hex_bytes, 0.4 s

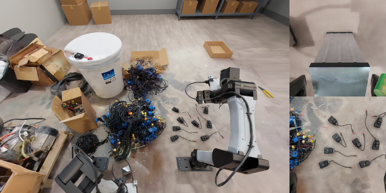R 340 511 387, 1 87 49, 100 -1 1, 98. L -155 927 -16, -1 100 2, 18 2 -98, 73. Camera 1025, -1 78 62, 100 1 0

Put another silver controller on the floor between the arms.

80080080080080080000083C7F236F7D483C7E5423
